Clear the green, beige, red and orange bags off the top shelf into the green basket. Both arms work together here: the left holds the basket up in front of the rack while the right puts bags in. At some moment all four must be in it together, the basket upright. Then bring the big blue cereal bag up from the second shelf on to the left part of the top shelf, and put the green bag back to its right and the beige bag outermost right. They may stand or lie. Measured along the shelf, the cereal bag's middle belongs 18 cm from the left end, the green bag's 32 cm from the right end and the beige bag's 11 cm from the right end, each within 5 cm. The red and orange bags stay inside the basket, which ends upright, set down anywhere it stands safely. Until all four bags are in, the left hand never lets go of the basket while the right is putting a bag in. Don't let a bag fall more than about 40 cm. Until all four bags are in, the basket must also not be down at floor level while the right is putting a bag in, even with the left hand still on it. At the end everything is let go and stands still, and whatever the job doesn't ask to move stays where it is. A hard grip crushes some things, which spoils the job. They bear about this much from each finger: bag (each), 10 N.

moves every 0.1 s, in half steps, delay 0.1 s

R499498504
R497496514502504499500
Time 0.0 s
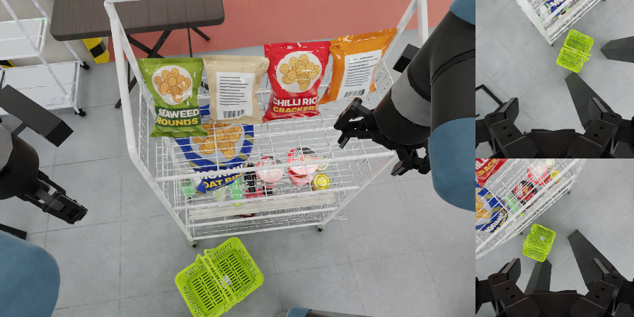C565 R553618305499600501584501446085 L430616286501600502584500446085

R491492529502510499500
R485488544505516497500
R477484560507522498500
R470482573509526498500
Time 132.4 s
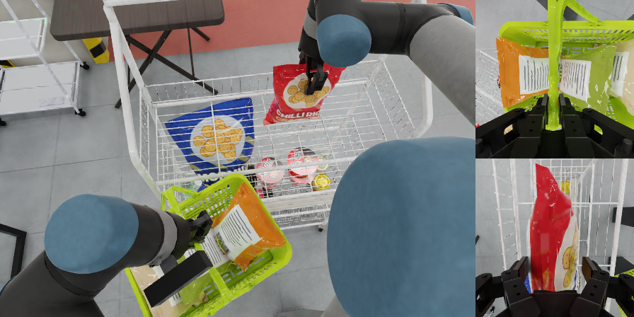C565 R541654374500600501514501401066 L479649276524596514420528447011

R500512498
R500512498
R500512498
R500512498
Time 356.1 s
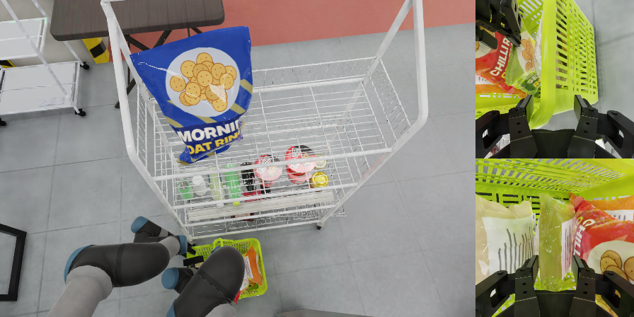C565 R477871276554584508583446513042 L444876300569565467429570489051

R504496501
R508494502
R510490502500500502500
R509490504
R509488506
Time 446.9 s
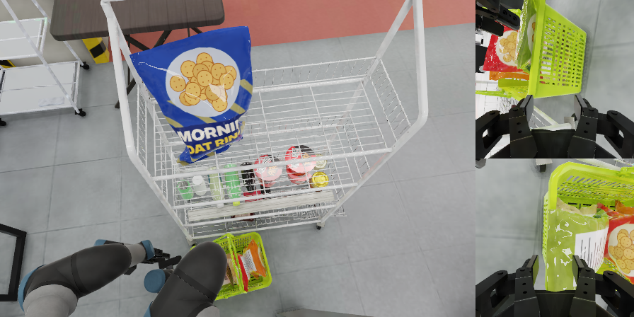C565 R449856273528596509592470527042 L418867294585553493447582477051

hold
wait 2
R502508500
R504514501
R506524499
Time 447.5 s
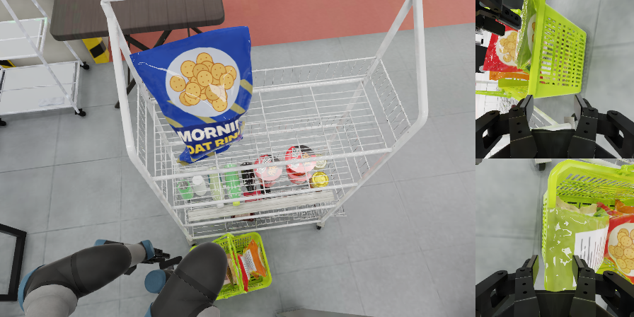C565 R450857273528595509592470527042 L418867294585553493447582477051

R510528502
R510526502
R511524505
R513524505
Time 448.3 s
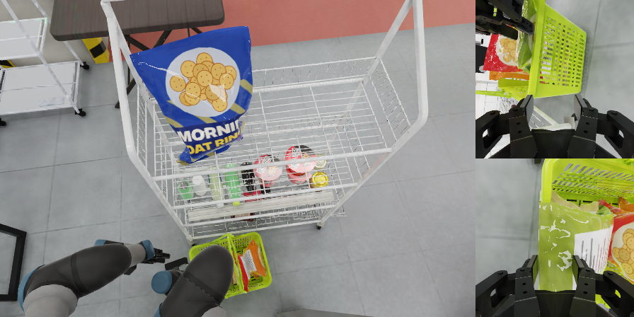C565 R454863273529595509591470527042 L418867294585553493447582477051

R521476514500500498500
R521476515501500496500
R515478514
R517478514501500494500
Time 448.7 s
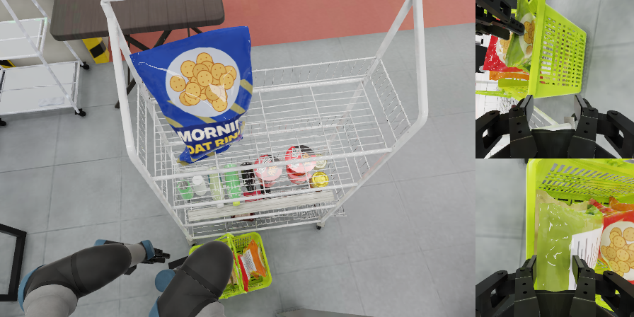C565 R459860274530595509591468528042 L418867294585553493447582477051

R519476513501500494500
R518478513504500493500
R518478513504500493500
R519478515504500491500
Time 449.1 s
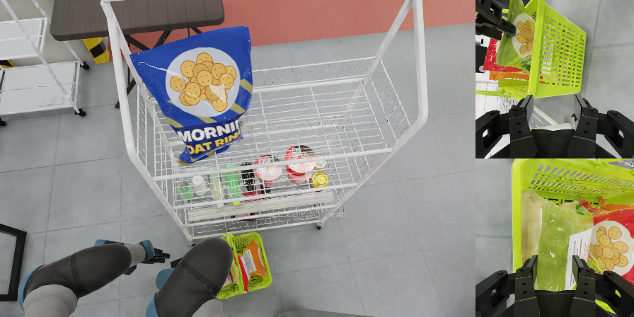C565 R463857275534593510589464527042 L418867294585553493447582477051

R518478513502500492500
R518482513502502492500
R519484513502502490500
R521484514504502491500
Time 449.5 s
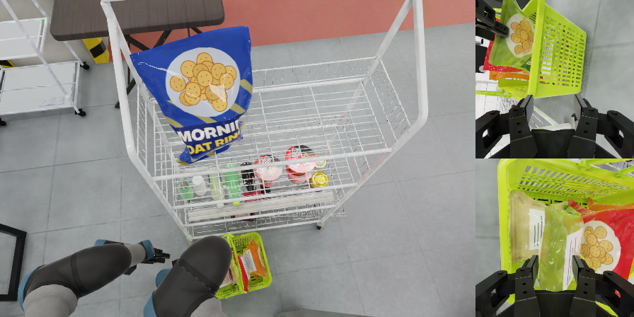C565 R466854276539591511587459527042 L418867294585553493447582477051

R512488511503500495500
R512492511501500496500
R512496511501500494500
R515496514501500494500
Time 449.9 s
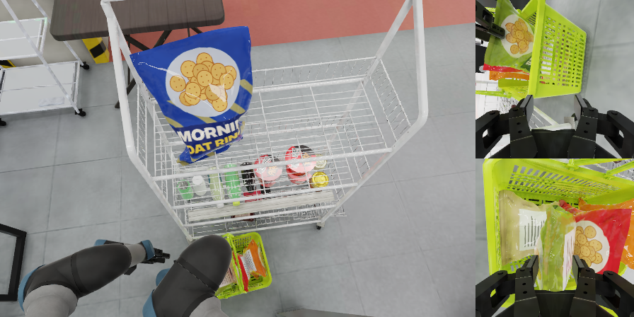C565 R470853277543589513585455526042 L418867294585553493447582477051

R514498512503500495500
R514500510
R513504507501502496500
R511504507
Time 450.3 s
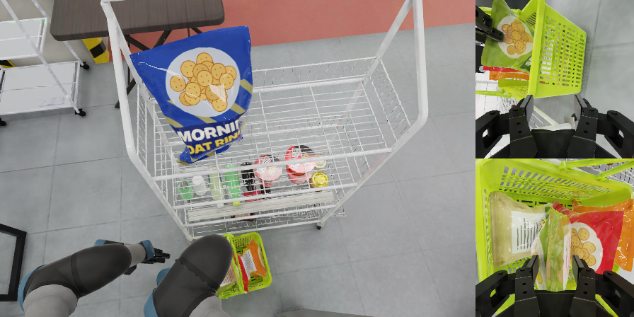C565 R472853279546588514584452526042 L418867294585553493447582477051

R511504505
R513504505500500498500
R511504505
R511506505
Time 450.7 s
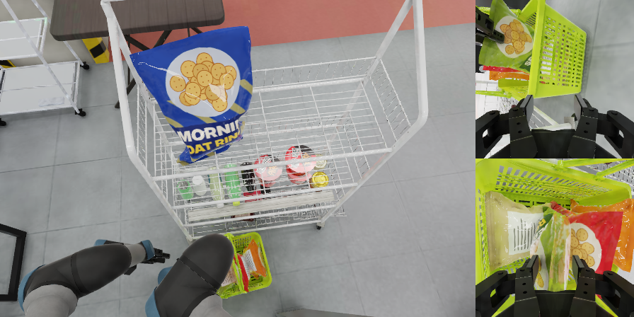C565 R473854279547587514583451525042 L418867294585553493447582477051

R507504504
R507506504
R505504503
R505506503
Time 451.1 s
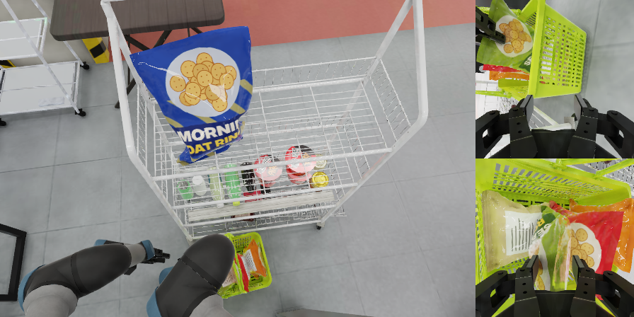C565 R474855279548587514583450525042 L418867294585553493447582477051

R505504505
R505506505
R505504505
R505504503
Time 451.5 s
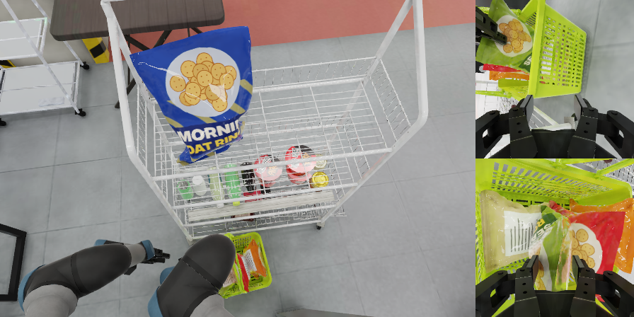C565 R475856280547587514583450525042 L418867294585553493447582477051

R505504503
R505506503
R505506505
R505504505
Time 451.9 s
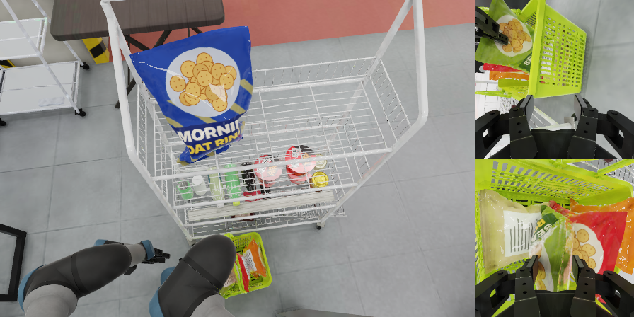C565 R475856280547587514583450525042 L418867294585553493447582477051

R505502505
R503502503
R503500503
hold
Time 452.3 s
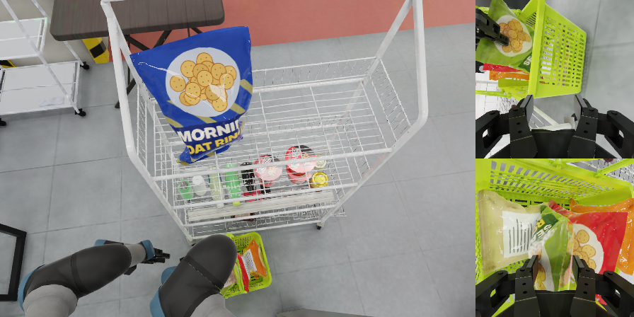C565 R476857280547587514583450525042 L418867294585553493447582477051

hold
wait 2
R500500498
R501502494500502502500
R501502494
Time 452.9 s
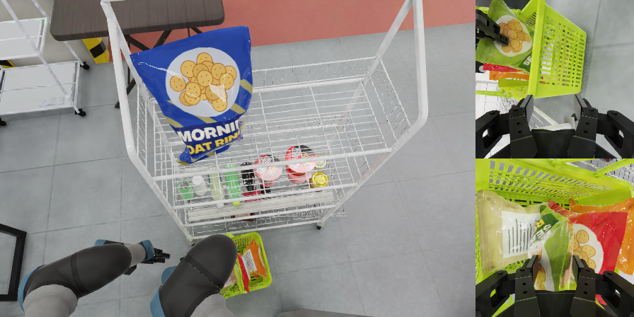C565 R476857280547587514583451525042 L418867294585553493447582477051

R504502493
R504502493500502502500
R504504491
R502504490
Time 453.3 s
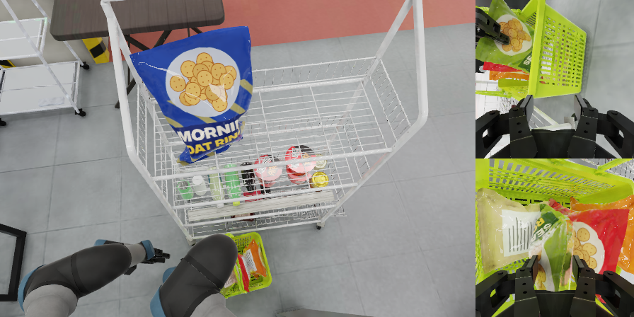C565 R476857279546588513584452524042 L418867294585553493447582477051

R504504493500502502500
R504504493
R504506493
R504506493
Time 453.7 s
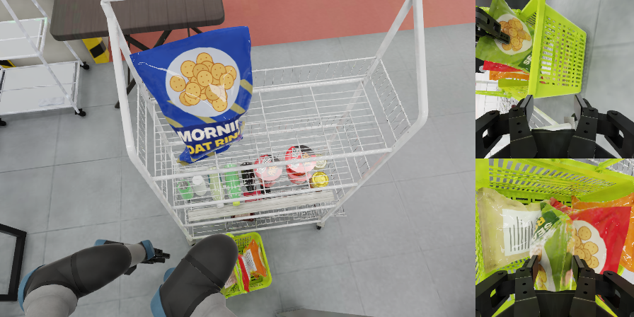C565 R477858279546588513585453523042 L418867294585553493447582477051

R504508493498502501500
R504508493
R506508493
R506506493
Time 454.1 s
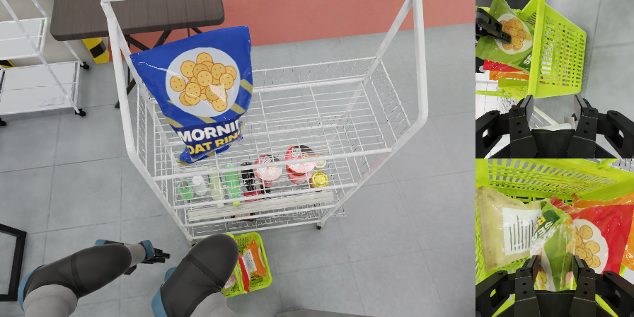C565 R477858278545589512585453523042 L418867294585553493447582477051

R505506495
R505508495500500502500
R505508495
R505508495
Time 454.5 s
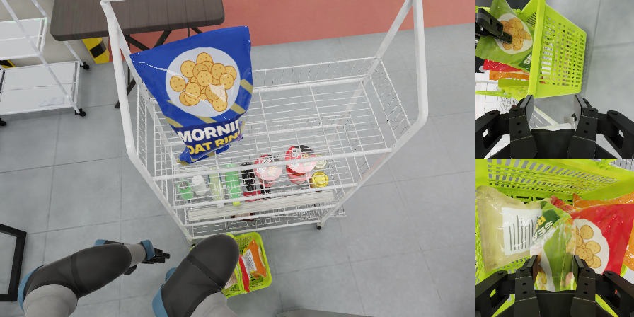C565 R477859278544589512586454523042 L418867294585553493447582477051

R505506495
R505504495
R503502495
R503502495
R503502497
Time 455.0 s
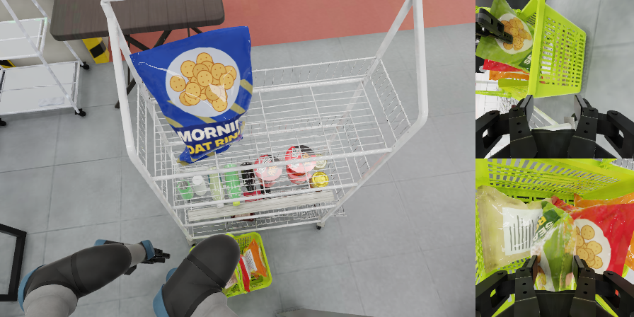C565 R477859278544589512586454523042 L418867294585553493447582477051

R503502497
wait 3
R500502498
R500504500
R502506500
R502506500
R502506500
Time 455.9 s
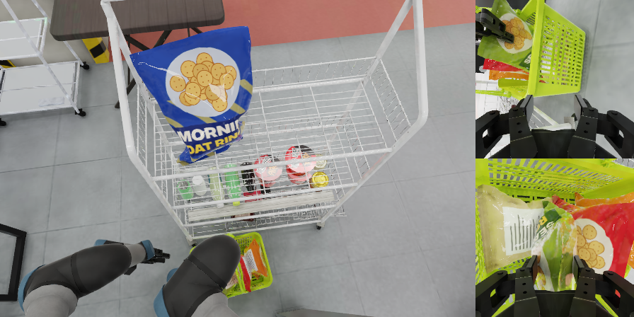C565 R478860277544589512586454523042 L418867294585553493447582477051

hold
hold
hold
hold
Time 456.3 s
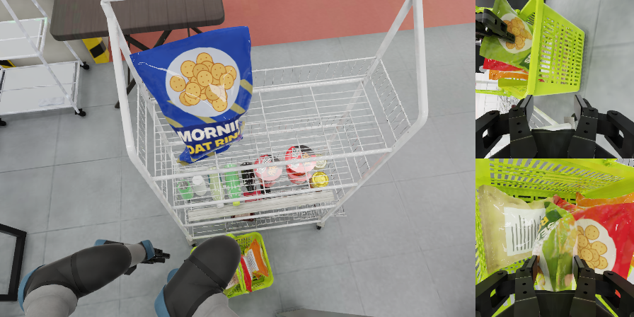C565 R478861277544589512586454523042 L418867294585553493447582477051

hold
R500502502
R500504502
R501504502
R502506500
R504506501
R502504500
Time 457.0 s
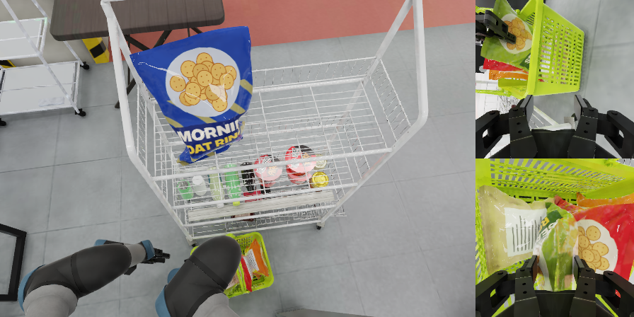C565 R478862278544589512586454523043 L418867294585553493447582477051

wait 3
R502502500
R502504500
R504506501
R504508499
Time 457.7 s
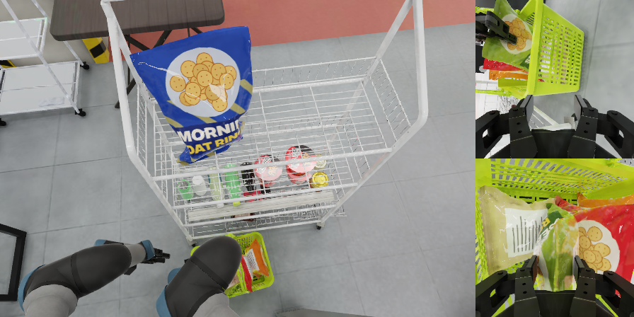C565 R478862278544589512586455523043 L418867294585553493447582477051

R504506499
R504506499
R507504498
R507504498
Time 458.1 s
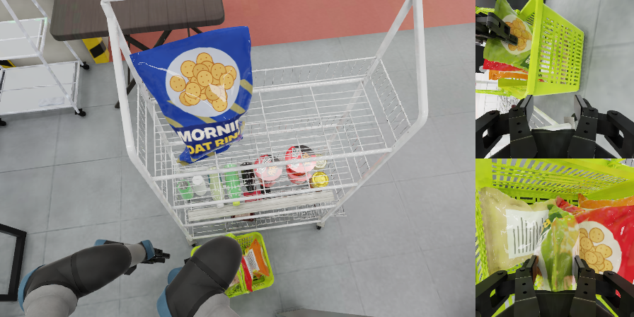C565 R478863278544589512586455523043 L418867294585553493447582477051

R507502496
R507504496
R507504496
R507502498
R507502496
R507502496
R505502495
R505502495
R505502495
R505502497
R500494498
R496488499
R492478498500500502500
R488470499
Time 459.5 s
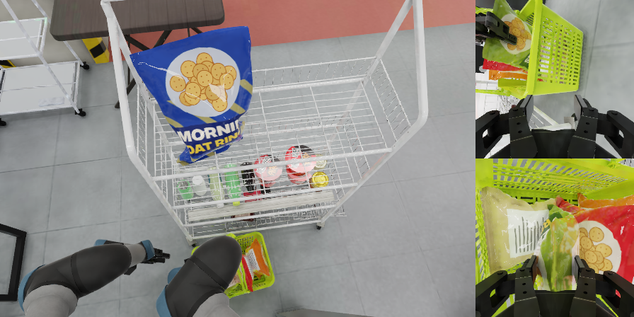C565 R478862278544589512586454523043 L418867294585553493447582477051

R487474501
R484472504499500504500
R484470504499500506500
R484472504501500506500
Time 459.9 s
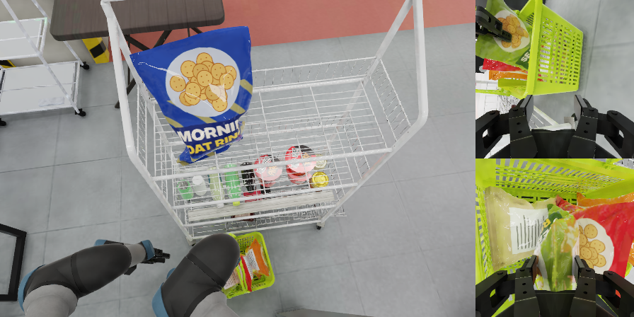C565 R477858277543590511587456523043 L418867294585553493447582477051

R488474507501500513500
R492470508500500518500
R491462510499500522500
R489462510499498522500
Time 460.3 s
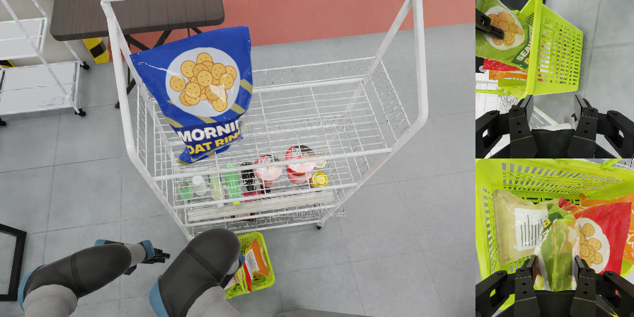C565 R477854277536593510590463524043 L418867294585553493447582477051

R487464511499498522500
R485466511498498524500
R485466511498500524500
R485466511500500525500
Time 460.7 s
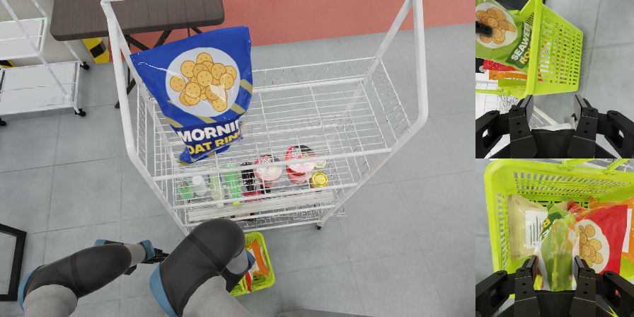C565 R476848277522597508594476525043 L418867294585553493447582477051

R487470511500500518500
R489476512501500515500
R489484510500500508500
R492488508
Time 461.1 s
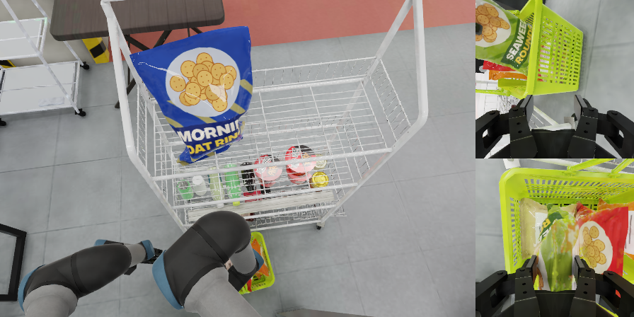C565 R475845278512599507596487525043 L418867294585553493447582477051

R492492508
R492492508
R491492510
R491492510
R494496507
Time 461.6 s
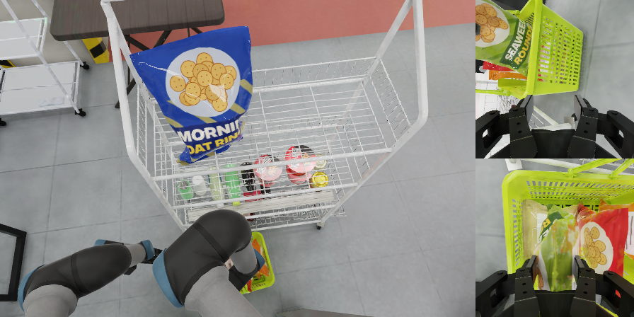C565 R475844278511599507596488525043 L418867294585553493447582477051

R497498503
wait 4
R498494500
R498490500
R498478500
R498472500
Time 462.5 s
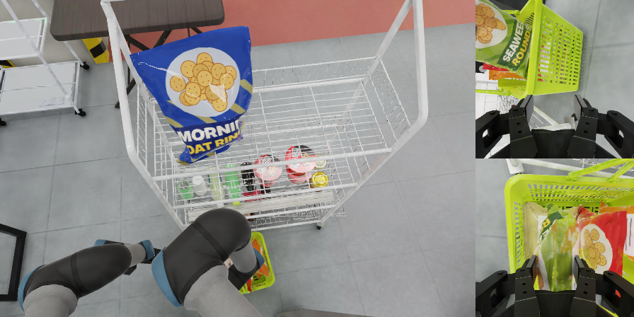C565 R474842279510599508596488525043 L418867294585553493447582477051

R498472500
R497472497
R497470497
R497466497
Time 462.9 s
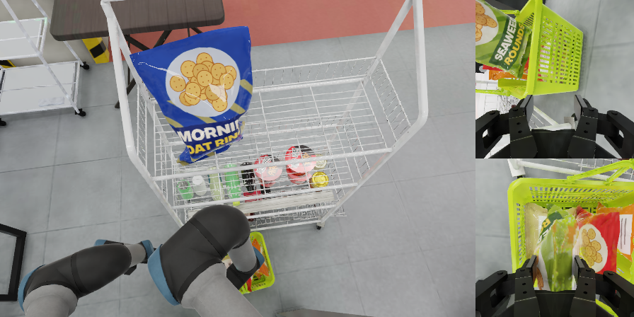C565 R474837279510599508596488525043 L418867294585553493447582477051

R499472498
R497472497
R497470497
R497466497
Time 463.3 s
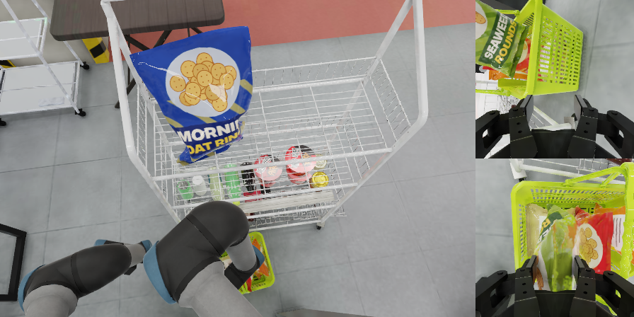C565 R473831279510599508596488525043 L418867294585553493447582477051

R497470495
R497470495
R497470495
R499468498
